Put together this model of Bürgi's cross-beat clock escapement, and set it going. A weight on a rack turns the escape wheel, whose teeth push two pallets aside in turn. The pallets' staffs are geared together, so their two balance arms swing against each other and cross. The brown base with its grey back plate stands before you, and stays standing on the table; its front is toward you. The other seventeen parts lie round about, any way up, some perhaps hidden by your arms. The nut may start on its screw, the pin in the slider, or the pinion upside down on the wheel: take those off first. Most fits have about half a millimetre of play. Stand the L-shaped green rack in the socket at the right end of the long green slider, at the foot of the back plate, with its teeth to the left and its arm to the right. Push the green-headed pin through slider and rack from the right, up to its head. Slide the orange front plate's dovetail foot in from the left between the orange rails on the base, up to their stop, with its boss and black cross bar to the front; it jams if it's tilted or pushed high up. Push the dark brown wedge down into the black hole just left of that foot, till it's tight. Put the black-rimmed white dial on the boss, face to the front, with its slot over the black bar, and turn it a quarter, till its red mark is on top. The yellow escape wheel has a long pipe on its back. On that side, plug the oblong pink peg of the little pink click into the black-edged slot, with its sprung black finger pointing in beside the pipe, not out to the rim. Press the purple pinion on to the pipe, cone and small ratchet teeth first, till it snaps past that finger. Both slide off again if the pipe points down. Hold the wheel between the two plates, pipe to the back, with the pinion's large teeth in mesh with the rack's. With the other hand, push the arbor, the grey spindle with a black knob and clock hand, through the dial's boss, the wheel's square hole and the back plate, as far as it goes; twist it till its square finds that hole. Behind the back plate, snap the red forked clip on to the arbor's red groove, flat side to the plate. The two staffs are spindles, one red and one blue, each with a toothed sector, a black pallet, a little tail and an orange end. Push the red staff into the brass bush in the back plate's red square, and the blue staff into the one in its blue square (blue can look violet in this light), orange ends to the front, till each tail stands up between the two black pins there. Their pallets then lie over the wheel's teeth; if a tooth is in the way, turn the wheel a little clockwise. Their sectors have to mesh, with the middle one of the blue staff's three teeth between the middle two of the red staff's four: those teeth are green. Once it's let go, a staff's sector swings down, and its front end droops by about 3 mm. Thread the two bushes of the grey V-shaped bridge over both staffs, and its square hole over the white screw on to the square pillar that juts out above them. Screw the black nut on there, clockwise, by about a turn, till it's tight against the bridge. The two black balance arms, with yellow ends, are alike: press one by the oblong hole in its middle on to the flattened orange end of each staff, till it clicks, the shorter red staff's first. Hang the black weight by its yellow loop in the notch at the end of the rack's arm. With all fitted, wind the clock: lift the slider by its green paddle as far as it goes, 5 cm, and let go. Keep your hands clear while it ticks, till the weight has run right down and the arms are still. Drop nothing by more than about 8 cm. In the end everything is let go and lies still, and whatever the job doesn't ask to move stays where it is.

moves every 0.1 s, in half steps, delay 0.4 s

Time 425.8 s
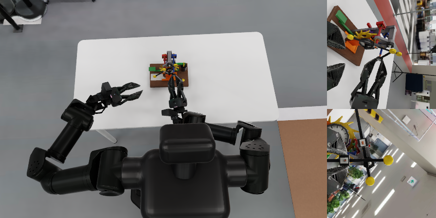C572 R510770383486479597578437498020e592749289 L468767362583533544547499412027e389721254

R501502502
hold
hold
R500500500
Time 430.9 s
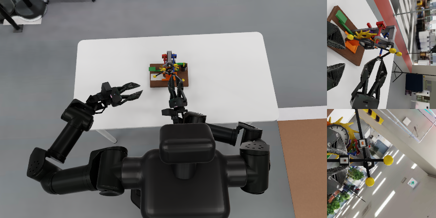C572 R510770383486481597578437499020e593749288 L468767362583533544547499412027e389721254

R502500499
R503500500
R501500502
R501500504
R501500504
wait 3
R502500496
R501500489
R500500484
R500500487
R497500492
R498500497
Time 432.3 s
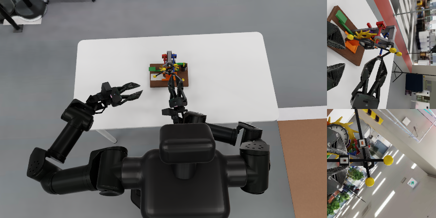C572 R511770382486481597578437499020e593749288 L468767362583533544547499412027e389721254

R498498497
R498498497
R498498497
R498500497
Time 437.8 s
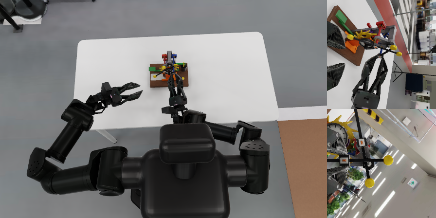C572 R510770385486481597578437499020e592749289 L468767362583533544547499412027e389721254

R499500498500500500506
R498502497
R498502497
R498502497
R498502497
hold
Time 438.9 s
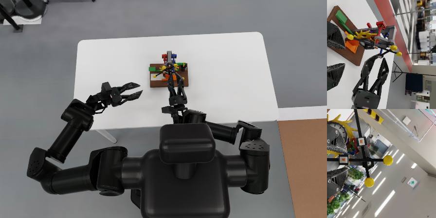C572 R510770385486481597578438499028e593749289 L468767362583533544547499412027e389721256

R504506476 L502508516497504510510
R507510454 L505518532495508519510
R511518440499498498500 L505512539496510521508
R514516440496496498500 L507510538495510519500
R522514463492492496500 L507510538496508518500
R527510486491488495500 L507510538496508518500
R532508498491488495500 L507514535495508519500
R530504499491488495500 L507512535496508518500
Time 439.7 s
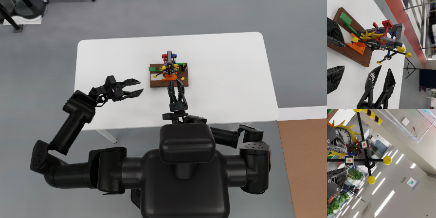C572 R511772374485482597578438501028e597749285 L469771368580548537541502409037e391723264

R530504499491488495500 L508510532496510518500
R531504501492488496500 L506512533496508518500
R533504500491488495500 L507510535496508518500
R533504500491488495500 L508514532494508518500
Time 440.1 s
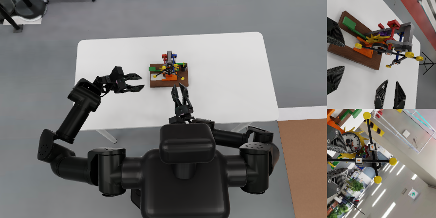C572 R516774372475490596575435513028e606745283 L470774375574559530535504406037e395725275

R531502501491486495500 L507514535496508518500
R531504501489486493500 L504514535495510519500
R534502501491488495500 L506514533495510519500
R533502500491488495500 L506514536496508518500
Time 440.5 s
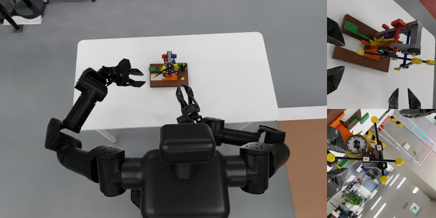C572 R521775371466498594572435525028e616738283 L471777382567570523528505404037e400726287

R534504501491488495500 L505516532494508518500
R534504501491488495500 L502514532495508519500
R534504501491488495500 L503514533496508518500
R531502501491486495500 L505514532495508519500
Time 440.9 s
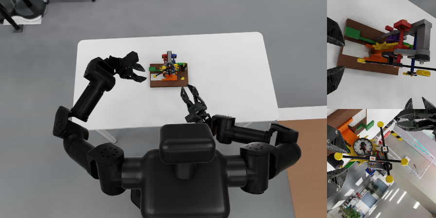C572 R526777370456507590566435538028e624730282 L472780389558580517520506402037e407724298

R532502502491488495500 L504516535495508519500
R534502504491488495500 L506514536495508519500
R532502502491488495500 L502516534495508519500
R535502506492490493500 L502516534496508521500
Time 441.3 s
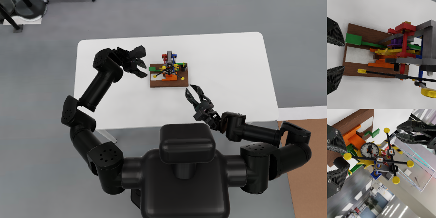C572 R531778369447515583559436550028e630723280 L473784395547588510514504401037e416721308

R537502504491488495500 L500518536495508522500
R539502505489486493500 L503516536495510522500
R532500508495492494500 L497508522497504512500
R517496509 L493502508
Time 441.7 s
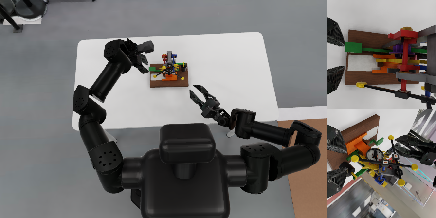C572 R536780368440524576552439560028e634716279 L474787402534594504507502400037e428716318

R504498505 L493502501
R504498505
R504498505
R502498503
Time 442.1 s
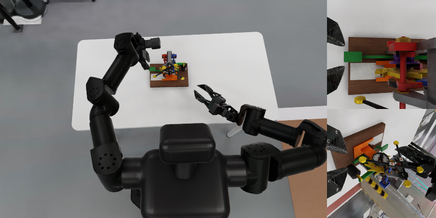C572 R540780368436529571546441566028e637712278 L474789407526597501503500400037e439712324

hold
hold
hold
L506520498
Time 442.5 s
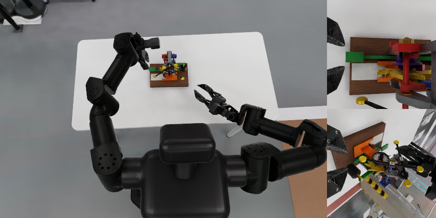C572 R540780369436529571546441566028e637711278 L474789407526597501503500400037e439712324

L510536497
L511538494
L508532497498502501500
L507526499
L504522499
L502520499
L502520499
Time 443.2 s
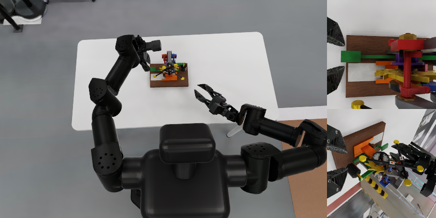C572 R540780369436529571546441566028e637711278 L476795407526597501502500400037e442714324

L500514497
L500512497
L502514499
L503516498
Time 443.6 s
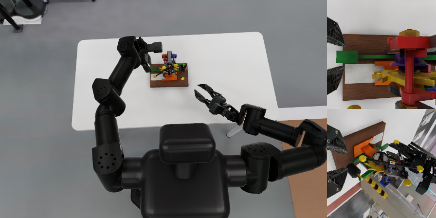C572 R540780369436529571546441566028e637711278 L477798407526597500501500400037e445714324

L502510499
L500506500
hold
hold
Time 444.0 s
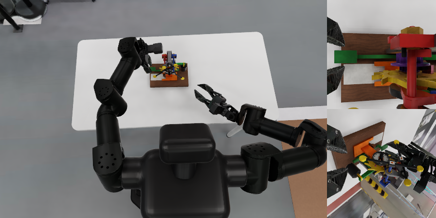C572 R540780369436529571546441566028e637711278 L478800407526597500502500400037e447714325

hold
hold
L500500500500500500463
L500500500500500500463
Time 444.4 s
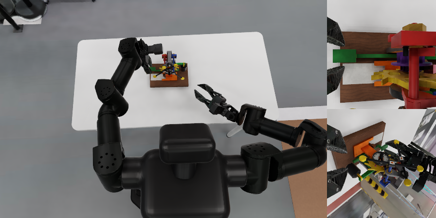C572 R540780369436529571546441566028e637711278 L478801406526597500502500400037e448715325

L500500500500500500473
L500500500500500500477
L500500500500500500477
L500500500500500500477
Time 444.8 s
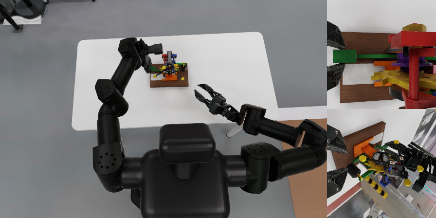C572 R540780369436529571546441566028e637711278 L478801407525597500502500400024e448714325

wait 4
L500488500
L500476500
L502470499
L502466499
L502466499
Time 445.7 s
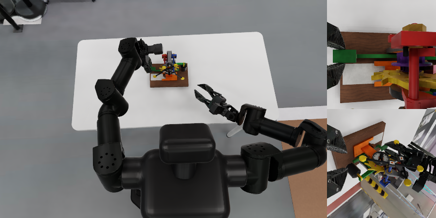C572 R540780369436529571546441566028e637711278 L478801407525597500502500400024e447714325

L502466499
L500466500
L500466500
L502472499
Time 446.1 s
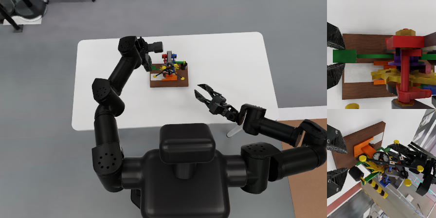C572 R540780369436529571546441566028e637711278 L478796407525597501502500400024e444714324

L502476499
L500486500
L500492500
L502494499
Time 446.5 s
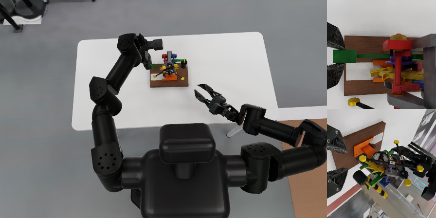C572 R540780369436529571546441566028e637711278 L478790407525597500502500400024e441712324

L502494499
L500494500
L500496500
L500496500
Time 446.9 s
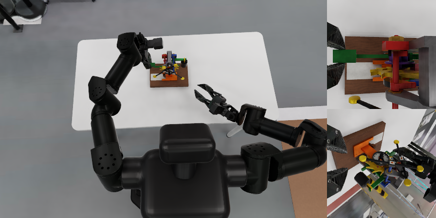C572 R540780369436529571546441566028e637711278 L478789407525597500502500400024e441712324

L500496500
L500496500
L500496500
L500496500
L500496500
L500496500
L500496500500500500520
L500496500500500500520
L501496502500498500517
L500504500500498500507
L502506499
L502504499
hold
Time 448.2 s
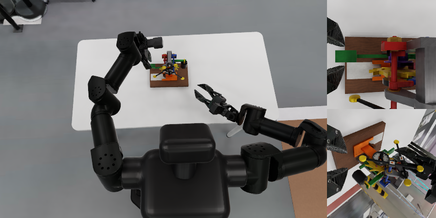C572 R540780369436529571546441566028e637711278 L477787407525597500502500400041e440712324

hold
L492478499
L484454500
L459444497
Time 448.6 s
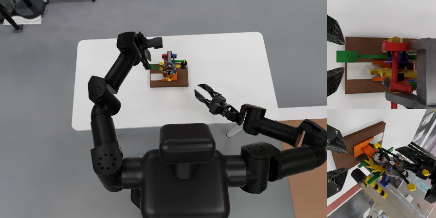C572 R540780369436529571546441566028e637711278 L478788407525597500502500400042e440711324

L441446490
L434460488
L451470490
L461478490
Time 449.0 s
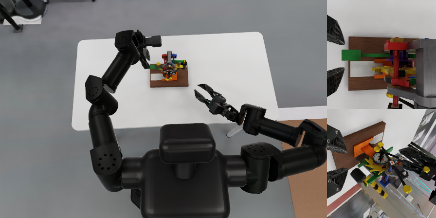C572 R540780369436529571546441566028e637711278 L474781406525597500502500400042e435710323

L468482492
L479488496
L485490497
L485488497
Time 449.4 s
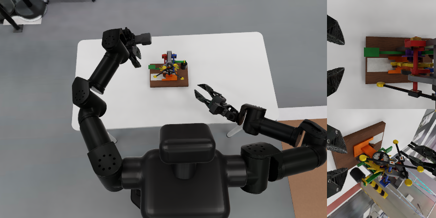C572 R540780369436529571546441566028e637711278 L462775403525597500502500400042e426708321

L483488498
L486490498
L486490498e486482498
L486490498e485482497
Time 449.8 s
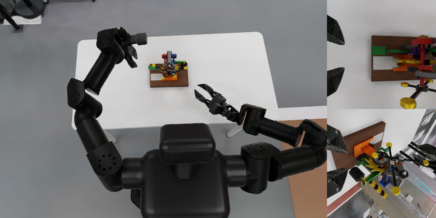C572 R540780369436529571546441566028e637711278 L458773402525597500502500400042e422707319

L482490499
L490496497
L496498498
hold
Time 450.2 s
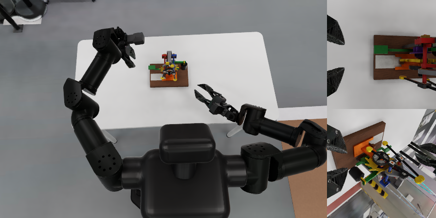C572 R540780369436529571546441566028e637711278 L456771402526597500502500400042e420706318

hold
hold
hold
hold
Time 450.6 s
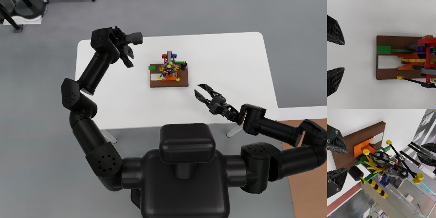C572 R540780369436529571546441566028e637711278 L455771401526597501502500400042e419705318

hold
hold
hold
hold
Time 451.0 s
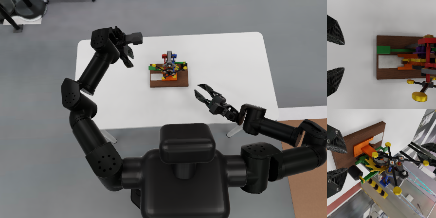C572 R540780369436529571546441566028e637711278 L455771401525597500502500400042e419705318

hold
hold
hold
hold
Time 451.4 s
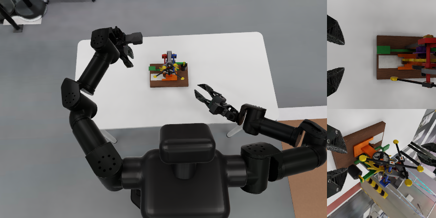C572 R540780369436529571546441566028e637711278 L455771401525597500502500400042e419705318

hold
hold
hold
hold
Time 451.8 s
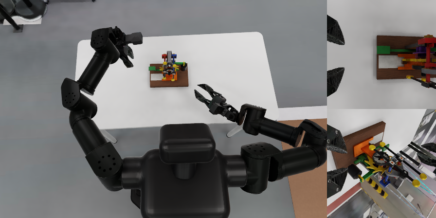C572 R540780369436529571546441566028e637711278 L455771401525597500502500400042e419705318

hold
hold
hold
hold
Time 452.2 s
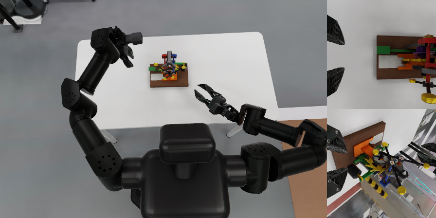C572 R540780369436529571546441566028e637711278 L455771401525597500502500400042e419705318

hold
hold
hold
hold
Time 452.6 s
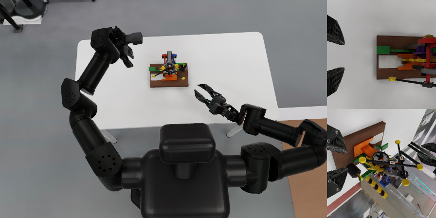C572 R540780369436529571546441566028e637711278 L455771401525597500502500400042e419705318

hold
hold
hold
hold
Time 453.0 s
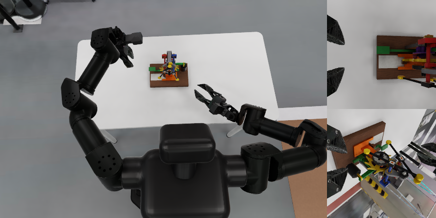C572 R540780369436529571546441566028e637711278 L455771401525597500502500400042e419705318

hold
hold
hold
hold
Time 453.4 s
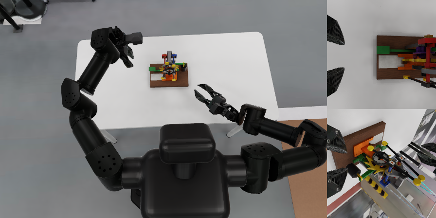C572 R540780369436529571546441566028e637711278 L455771401525597500502500400042e420705319

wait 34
L499500521
L499500544
L497500551
L493500543
L493500536
L495500529
L495500522
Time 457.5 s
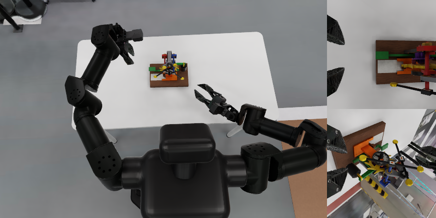C572 R540780369436529571546441566028e637711278 L455771408526597500501500400042e427703323

L492502519
L491500512504496502500
L494500505
hold
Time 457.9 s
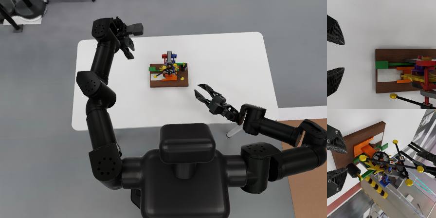C572 R540780369436529571546441566028e637711278 L455771414526597500501500400042e440699328

hold
hold
hold
hold
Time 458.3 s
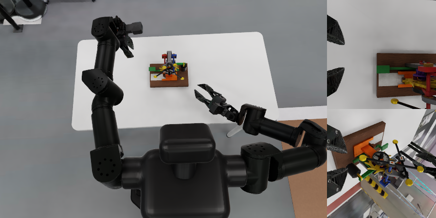C572 R540780369436529571546441566028e637711278 L454771416525597502502502400042e446696329

hold
hold
hold
hold
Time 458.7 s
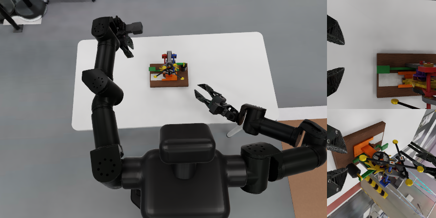C572 R540780369436529571546441566028e637711278 L454771416525597502502502400042e446696329

hold
hold
hold
hold
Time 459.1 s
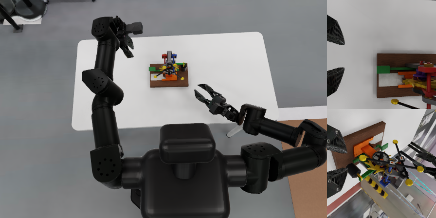C572 R540780369436529571546441566028e637711278 L454771416525597502502502400042e446696329

hold
hold
hold
hold
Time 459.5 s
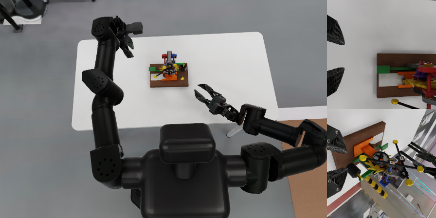C572 R540780369436529571546441566028e637711278 L454771416525597502502502400042e446696329

done
